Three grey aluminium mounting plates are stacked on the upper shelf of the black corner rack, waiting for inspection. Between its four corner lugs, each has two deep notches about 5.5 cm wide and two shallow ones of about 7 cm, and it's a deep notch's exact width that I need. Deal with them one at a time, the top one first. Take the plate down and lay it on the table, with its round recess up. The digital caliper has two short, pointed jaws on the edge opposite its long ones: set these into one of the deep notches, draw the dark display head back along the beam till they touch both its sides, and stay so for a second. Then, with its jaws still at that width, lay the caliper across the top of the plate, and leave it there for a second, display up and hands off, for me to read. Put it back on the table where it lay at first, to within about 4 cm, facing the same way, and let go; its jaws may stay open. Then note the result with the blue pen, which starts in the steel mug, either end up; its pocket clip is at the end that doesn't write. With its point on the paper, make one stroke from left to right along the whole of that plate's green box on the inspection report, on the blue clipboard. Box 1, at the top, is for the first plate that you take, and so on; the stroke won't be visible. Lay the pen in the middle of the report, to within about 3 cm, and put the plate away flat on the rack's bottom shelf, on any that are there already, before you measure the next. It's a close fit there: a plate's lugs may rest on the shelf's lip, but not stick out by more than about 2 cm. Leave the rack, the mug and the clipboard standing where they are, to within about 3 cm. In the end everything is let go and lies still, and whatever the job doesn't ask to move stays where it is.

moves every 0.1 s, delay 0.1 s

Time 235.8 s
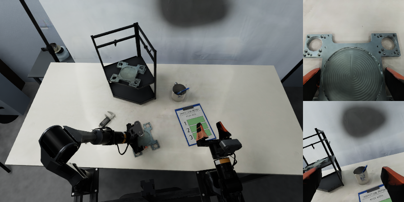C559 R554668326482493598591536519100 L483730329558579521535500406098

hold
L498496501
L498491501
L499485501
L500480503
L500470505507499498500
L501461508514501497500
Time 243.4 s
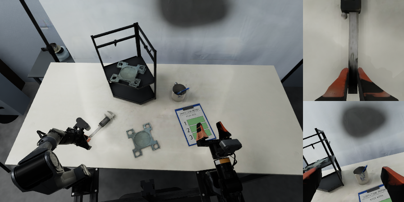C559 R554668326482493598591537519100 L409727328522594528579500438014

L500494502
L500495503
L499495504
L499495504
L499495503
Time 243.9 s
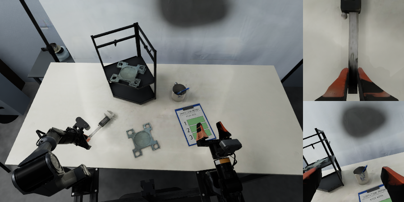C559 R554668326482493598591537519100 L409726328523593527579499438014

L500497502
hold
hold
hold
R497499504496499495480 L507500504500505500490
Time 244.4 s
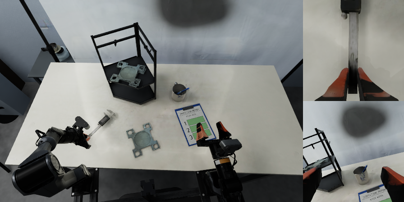C559 R554668326482493598591537519100 L409725328523593528579500439014

R495498507492498490480 L515500508500510500490
R489498513487496481490 L525501513500516500490
R485498517484493475500 L531502514499519500490
R479501520483489470500 L533503515499521500490
R476503522482487469500 L533503517500522500490
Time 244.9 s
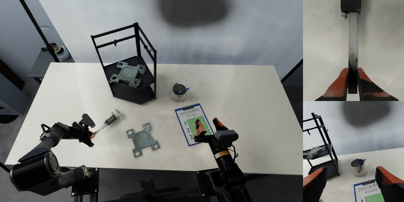C559 R550668330478513597595523519081 L416724332527593524567500426014

R473506522483484471500 L533503517500522500490
R473508520484483473500 L533503516500522500490
R465513521483477474500 L528505513500518500490
R457516523482472473500 L523507509499515500490
R450520523483466474500 L515510505499510500490
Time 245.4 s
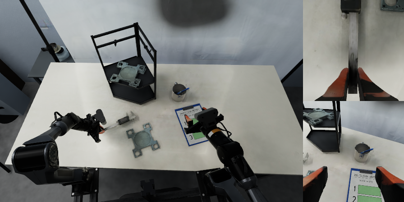C559 R541670339469544584593496536081 L427724339532593517546501411014

R448523521484464476500 L509512502499506500490
R443528517486460479500 L505514501
R441531515486459482500 L502515501
R439536511487457486500 L501512501
R438537508488456490500 L501509499
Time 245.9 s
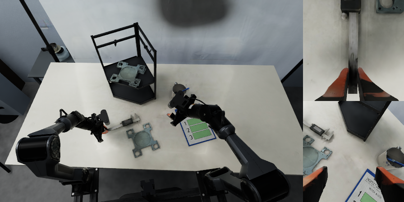C559 R518682350454577544555486582081 L431728340534593513538499408014

R438541502489454494500 L501506498
R439544499490454498500 L502505496
R440547493491454503500 L502505496
R442548489491455507500 L502505496
R445549489493462508500 L501504497
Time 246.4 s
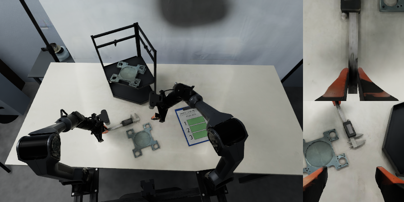C559 R493701355444583500496497600081 L431729340533593514538500408014

R448549490494469508500 L501503498
R459540495496481506500 L500502499
R468531498498490504500
R481516498499495502500
R490505498
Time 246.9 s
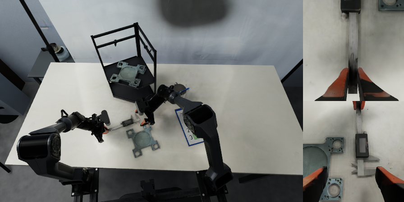C559 R476720354442577476464502593081 L431730340534593514538500408014

R495499499
R497498499
R497499499
R497499498
R498499498
hold
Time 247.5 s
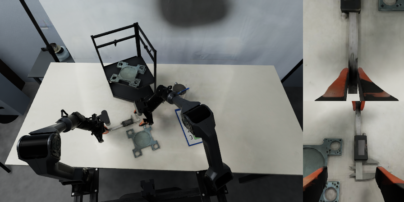C559 R475721354441577476463501593081 L431730340534593513538500408014

hold
hold
R491504498499500500466 L500500499
R481507498499499500466 L500499499
R475509497499499500480
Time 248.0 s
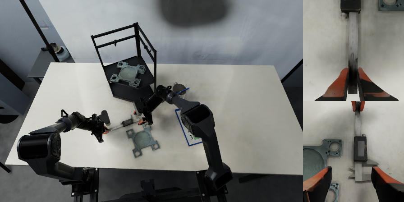C559 R473722354441577475462501593058 L431730340534593513538500408014

R475509497
R479508498
R483506500
R489504502
R493504504
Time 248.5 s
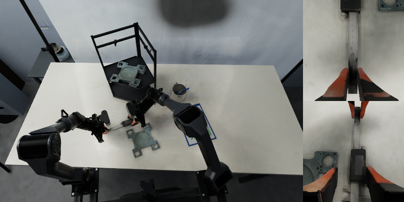C559 R464725352442577473460502591047 L431730340534593513538500408014

R494505504
R493506503
R495505503
R497505502
R498506502
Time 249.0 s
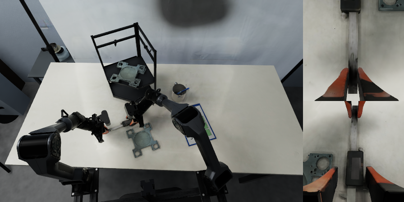C559 R462727353442577473460502592047 L431730340533593513538499408014

R499507503
R499506502
R500504502
R500502502
R500501502
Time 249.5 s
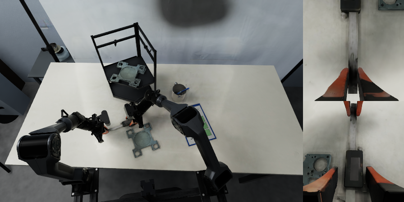C559 R461729353441577473461503592047 L431730340533593513538500407014

R500501502
hold
hold
hold
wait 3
R501500499499500500471
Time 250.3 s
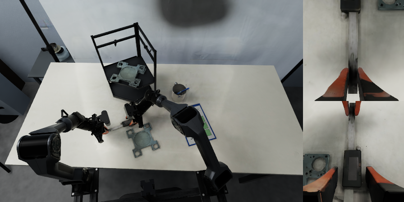C559 R461729353441577474462502592047 L431730340533593513538499407014

R501501499499499500471
R501501499499499500485
R500500499499500500490
R500500499499499500490
R500500499499499500490
R500500497 L500500499
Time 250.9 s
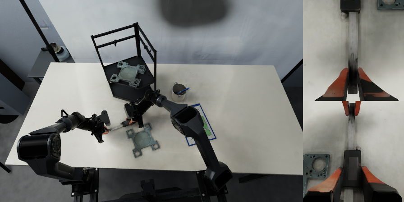C559 R461729353441577474462502592029 L431730340533593513538499407014

R499501496 L499500497
R499501494 L498500495
R498501493 L498500494501499500490
R501502492 L500500492
R503502490 L503501491
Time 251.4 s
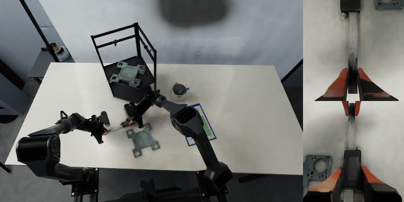C559 R461729352441576473461502592029 L431730338533593513539499408014

R506502488 L505501489
R507502486 L506501487
R508502487 L506500488
R507502488 L506500490
R505502493 L504500496
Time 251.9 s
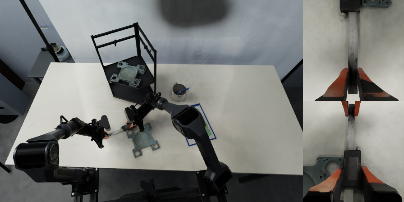C559 R462729347441576472460503592029 L432730333534593513539498408014

R503502497
R500501499 L503500503
R498501499 L505500505
R496501498 L508500506
R493501497 L510499508
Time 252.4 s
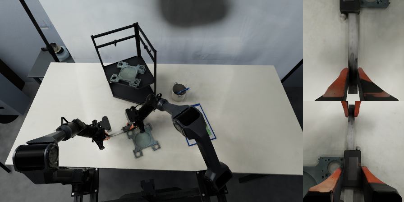C559 R463729345441576472460503592029 L434730331533593513539499408014

R491501496 L510500508
R491501497 L510500509
R491501497 L506499509
R490501498 L504499508
R489501498 L502499507
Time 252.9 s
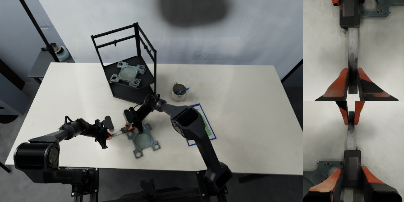C559 R461729344441576471460503591029 L437730332534593513540498408014

R489501498 L501499507
R490501498 L501499507
R490501498 L501499507
R493501499 L501499506
R494501500 L500499506
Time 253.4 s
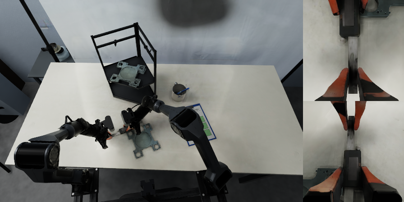C559 R458729343441576472460503592030 L437730332534593513539498408014

R494501499 L501499505
R494501499 L501499504
R494501499 L501499504
R494501499 L501499504
R494500498 L501499504
R494500498 L501499504
R494500498 L501499504
R494500498 L501499504
R495500498 L501499504
R494500498 L501499504
R494500498 L501499504
R495500498 L501499504
R494500498 L501499504
R494500498 L501499504
R494500498 L501499504
R495500498 L501499504
R495500498 L501499504
R494500498 L501499504
R494500498 L501499504
R498500499 L501499504
R501500501 L501499504
L501499504
L501499504
R500501501501501500514 L501499504
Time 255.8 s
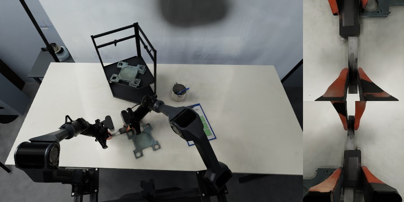C559 R458729343442576472460503592030 L437730332533593512539498408014

R500501501501501500511 L501499504
R501500501501500500507 L501499503
R502501500 L499500502
R502501499 L499500502
R502501500
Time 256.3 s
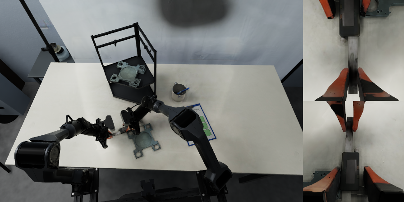C559 R458729344441576473461502592040 L437730333533593513537500407014

R505489501
R507478502
R511471505499504499500
R515467509498510499500
R522473515496521499500
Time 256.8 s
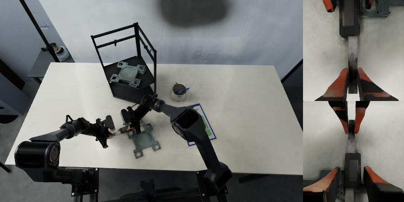C559 R459725343442577474463503593040 L438730333534593513538500407014

R527481519496529498500
R530487525496537498500
R531488530496542499500
R534487533497546500540 L500493500
R536486535498548501540 L500486500
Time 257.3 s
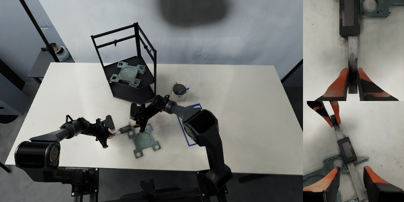C559 R470720347439579492498510600040 L438730333534593513538500407014

R538486535499549503530 L500480500
R539486535500549505511 L500477498
R541486537501549506500 L506482493
R542485537502549507500 L511487490
R544484537503549509500 L525494484
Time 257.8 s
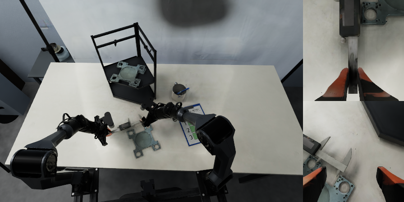C559 R486717357446579528560512579084 L438723334533593515540500408014

R545484537505548510500 L535498479499500501490
R545484536507547511500 L541501475
R546484535508547511500 L541502476500497501490
R546484534510546512500 L538502481501497500490
R545483533512544512500 L534501484502497500490
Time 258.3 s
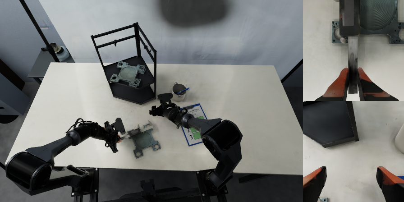C559 R507713371474571565596518519084 L453723324533594511539497408014

R546484532514545513500 L526502489503498500490
R547486531515544513500 L519504492503498500490
R548488530517543513500 L511509497
R546486531519542513500 L505514499
R540485529520538511500 L501516501
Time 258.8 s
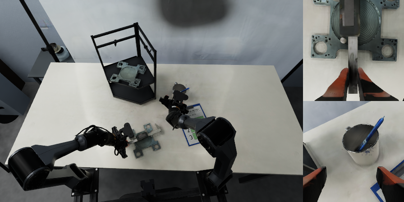C559 R525710380507558581590531470084 L462724320532594513542498409014

R536486525520533510500 L500516501
R530488520518527508500 L501510502
R525489517516523507500 L501505502
R516491512511515504500 L500504499
R510492508507509502500 L499503498
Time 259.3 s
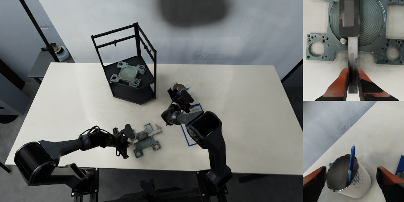C559 R538707389539540583566551445084 L463728320533593515543499410014

R506494506504504501500 L498503498
R504494505503502500500 L498503498
R503495505 L498503498
R503495505 L498503498
R503495504 L498503498
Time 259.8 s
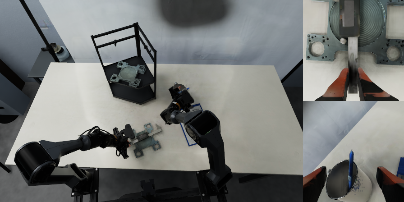C559 R540706390544536582561554443084 L463728320533593516543500410014

R501497503 L498502498
R500498502 L498502497
L498502497
L499502498
L499502498
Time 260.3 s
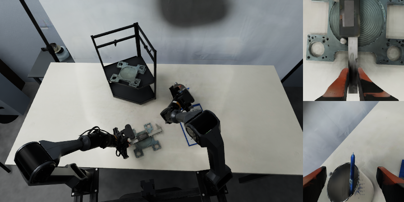C559 R541706391545535582561555443084 L463729321533593516542501409014

L499502498
L499502498499500501536
L499501498499500501536
L500500499499500500527
L502497502500500499508
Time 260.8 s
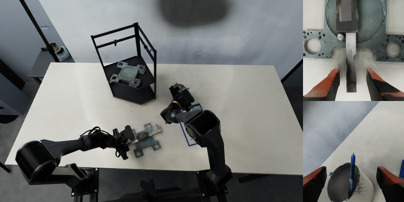C559 R541706391545535582561555443084 L462730319531594514542500409045

L502496503
L502496503
L502496504
L502489504
L502482503
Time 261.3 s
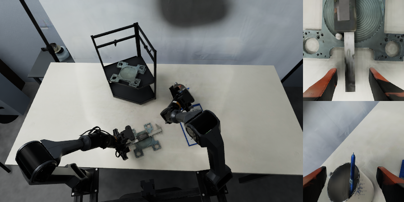C559 R541706391545535582561555443084 L462730319532594513541499409049

L501478502
L499477501
L499484500
L499492500
L499497501
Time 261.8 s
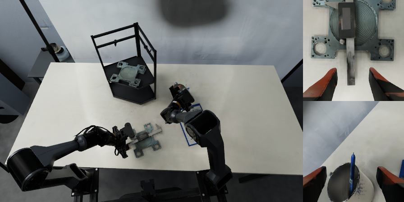C559 R541706391545535582561555443084 L463723319532594514541499409049

L499498502
L499498502
L499498502
L500498501
hold
hold
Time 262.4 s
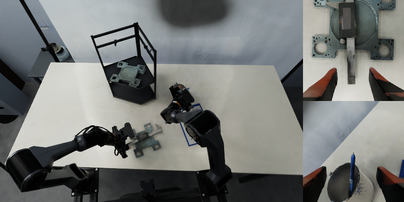C559 R541706391545535582561555443084 L463722320532594514541500409049

hold
hold
hold
L501507502500499500485
L501514504500498500485
L501517504501498500493
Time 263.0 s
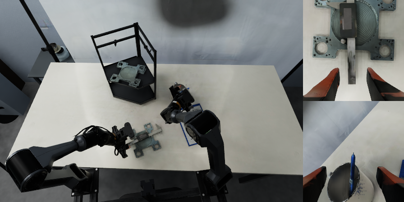C559 R541706391545535582561555443084 L463722320532594514541500409039

L501519503
L500518501
L500517499
L500513498
L500509498
